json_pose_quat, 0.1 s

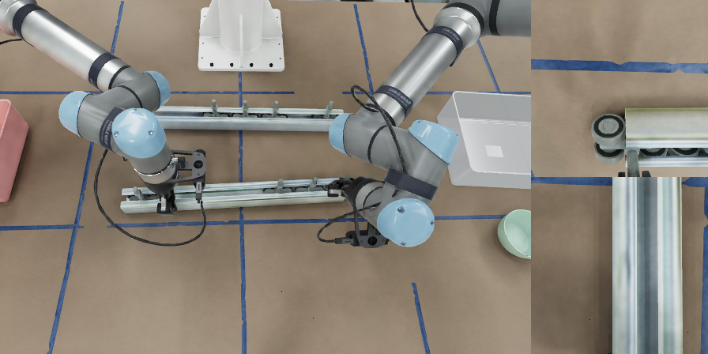R 538 -175 24, 0 0 -100, 100 3 0, 54. L 528 247 72, -59 -1 -81, 2 -100 -1, 18. Camera 853 -6 814, -42 7 -91, 5 100 5
{"right": {"position": [0.538, -0.175, 0.024], "rotation": [0.000, -0.698, -0.716, 0.000], "gripper": 0.054}, "left": {"position": [0.528, 0.247, 0.072], "rotation": [0.001, -0.951, -0.012, 0.308], "gripper": 0.018}}

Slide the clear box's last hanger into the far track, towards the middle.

{"right": {"gripper": 0.014}, "left": {"position": [0.530, 0.186, 0.072], "rotation": [0.000, -0.951, -0.011, 0.308], "gripper": 0.000}}
